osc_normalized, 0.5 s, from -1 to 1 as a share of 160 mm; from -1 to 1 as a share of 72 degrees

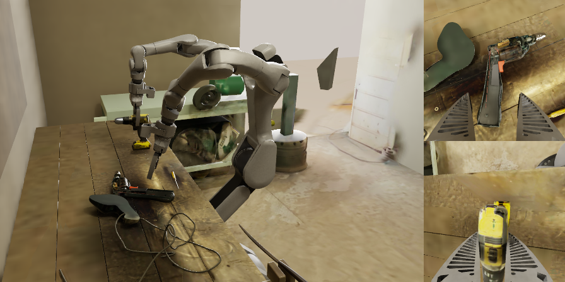R 275 -506 199, 7 -24 -97, -8 96 -25, 56. L 259 50 130, 29 -10 -95, -32 -95 0, 99. Base. Camera 415 1594 829, -25 -91 -34, -96 27 0

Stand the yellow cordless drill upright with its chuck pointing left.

[0.277, 0.285, -0.060, 0.002, 0.022, 0.530, 0.74, 0.000, 0.000, 0.000, 0.000, 0.000, 0.000, -0.66, 0.000, 0.000, 0.000]
